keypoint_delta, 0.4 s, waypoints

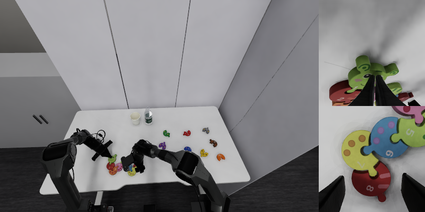R -128 842 309, -20 98 -5, -41 -3 91, 65. L -303 854 369, 52 84 -16, 66 -27 71, 0. Camera 880, 1 72 69, 100 -1 0

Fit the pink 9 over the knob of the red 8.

R518477533447499517533496540 L500503499498502498497501498
